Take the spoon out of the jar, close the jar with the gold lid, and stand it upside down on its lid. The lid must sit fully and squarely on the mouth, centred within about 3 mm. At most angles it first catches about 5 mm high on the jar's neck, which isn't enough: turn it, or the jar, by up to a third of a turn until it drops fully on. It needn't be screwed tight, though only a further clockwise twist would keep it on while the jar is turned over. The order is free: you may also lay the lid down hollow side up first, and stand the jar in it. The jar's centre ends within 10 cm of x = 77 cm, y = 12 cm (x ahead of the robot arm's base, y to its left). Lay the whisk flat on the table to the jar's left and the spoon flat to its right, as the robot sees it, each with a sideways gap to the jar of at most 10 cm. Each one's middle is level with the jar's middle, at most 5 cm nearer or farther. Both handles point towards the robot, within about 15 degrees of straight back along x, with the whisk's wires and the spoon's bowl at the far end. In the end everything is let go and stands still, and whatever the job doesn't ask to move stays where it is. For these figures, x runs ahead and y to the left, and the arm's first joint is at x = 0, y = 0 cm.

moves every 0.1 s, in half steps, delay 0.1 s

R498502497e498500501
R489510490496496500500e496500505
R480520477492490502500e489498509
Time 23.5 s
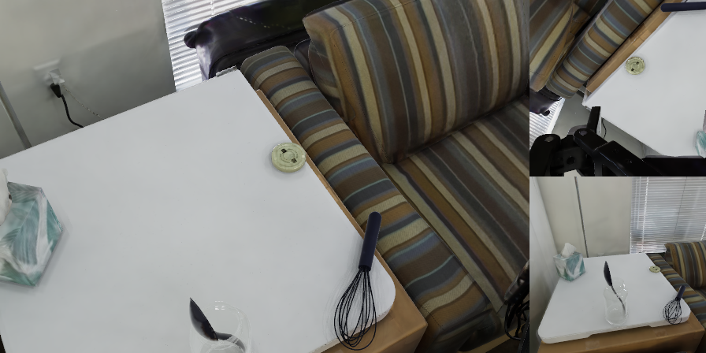C554 R565615415477597511464502407088e661535320

R465534460486482504500e481498516
R453548447480474505500e475498521
R443560431476468507500e467498526
R436568419473464509500e462498529
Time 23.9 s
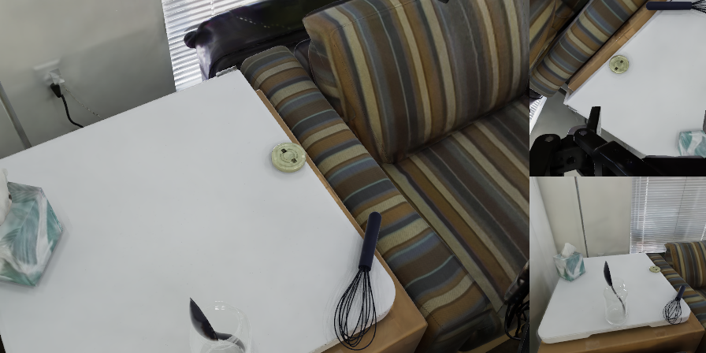C554 R560619410474597503471496404088e659535322

R432572408471460510500e455500531
R428574396469456514500e448500530
R425574388468454516500e443502529
R424574382468454521500e437504527
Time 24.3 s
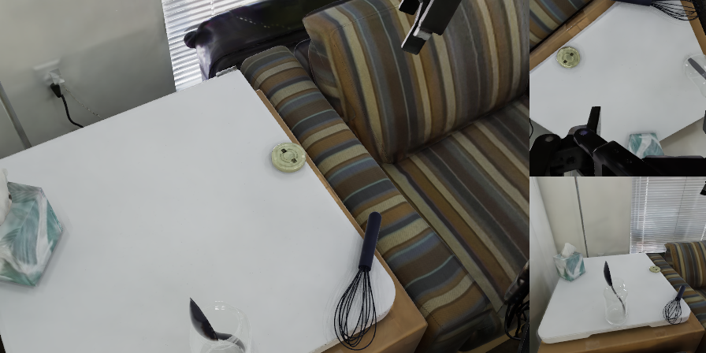C554 R548630396470594484491481402088e652535326

R422572379468454524500e431506524
R423570376470456527500e427510522
R423568376472458531500e422512518
R425566379475460533500e421514511
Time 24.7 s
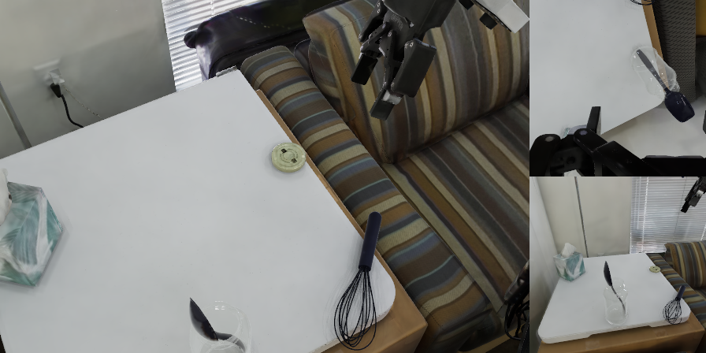C554 R535641377465586462516466407088e642536330

R426564381479464535500e420518505
R427562387481466539500e418520499
R430560393487470540500e418522490
R433558402489474541500e418524483
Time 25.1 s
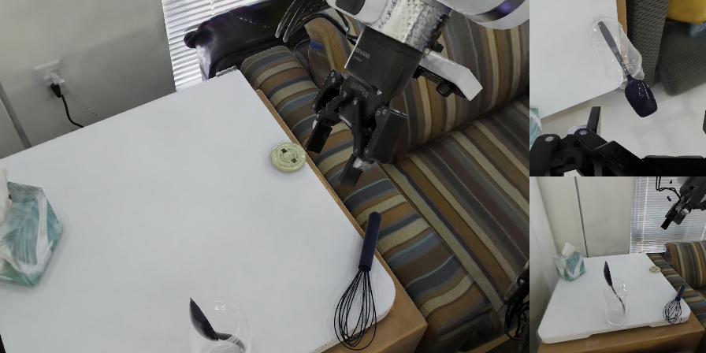C554 R523651358458573446539461417088e630538330

R438554414495478542500e422526478
R442552425499482542500e427526473
R446550436503486540500e432528470
R452546445507490540500e437528467
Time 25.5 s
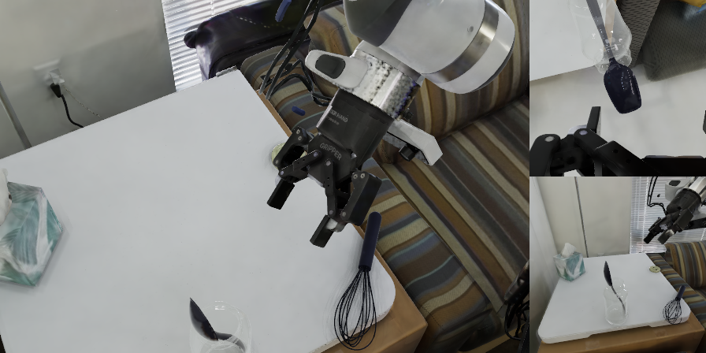C554 R513660344451562439554468422088e618542327

R456542452509492539500e443528466
R461538460511492535500e450526467
R466534469513494534500e456524468
R471530478514496531500e463522468
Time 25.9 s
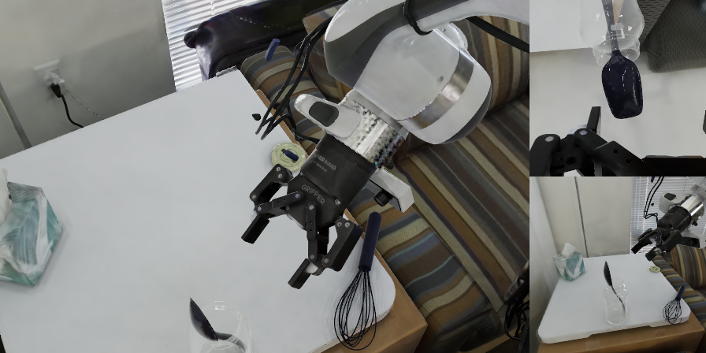C554 R506667335442556440562482424088e609546322

R475524485513496527500e469520472
R481518488511498523500e476516475
R486512492508498518500e482512481
R491504496506498515500e490508487
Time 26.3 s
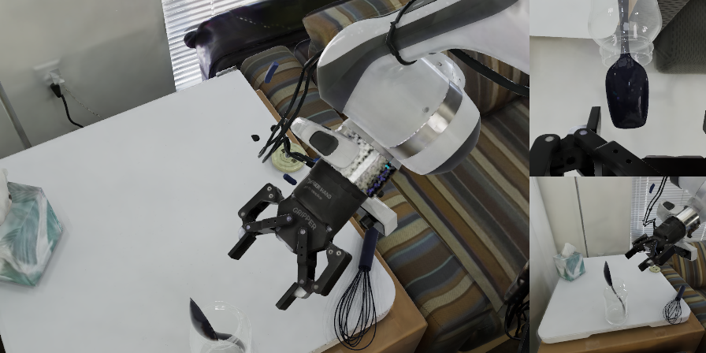C554 R502672332437553443564494423088e604549318

R496498500504498511500e496504493
R497494502502500508500
R498492504500500507500
R498492501500500507500
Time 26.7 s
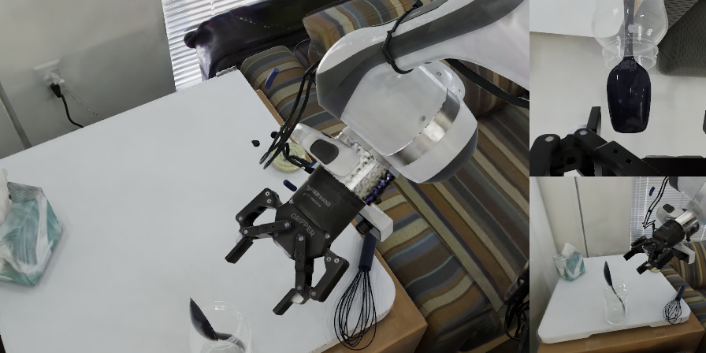C554 R501673332436552444565497424088e603550317

R498492501500500507500
R500494500
hold
R503500498
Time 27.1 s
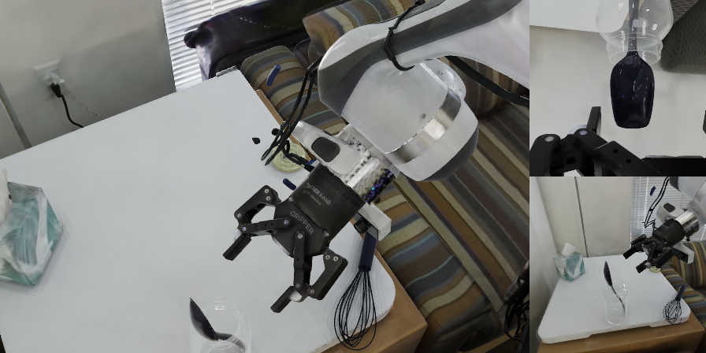C554 R500672332434550444565499424088e603550317

R503500498
hold
hold
hold
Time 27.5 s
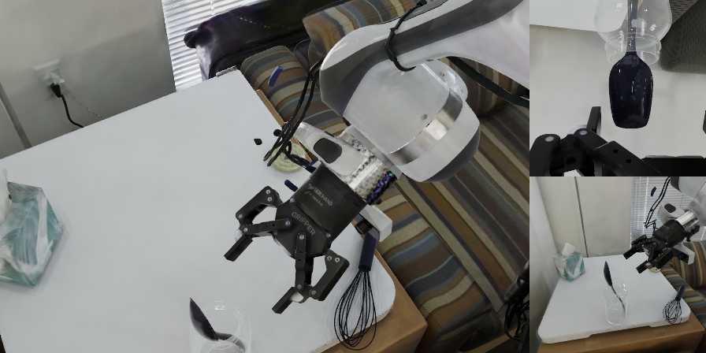C554 R501672332434550444565499424088e603550316

hold
R477514493
R451528484500504500500
R428546472
R410564460
R415568462
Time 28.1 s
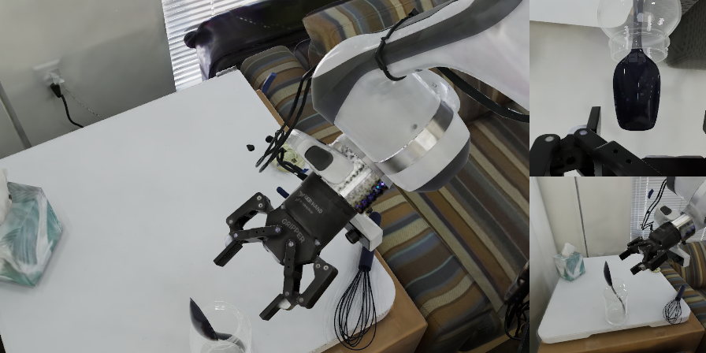C554 R496674329432548445563499422088e600553315

R425566467503500494500
R442554476503502494500
R451540484501504495500
R465526492501504495460
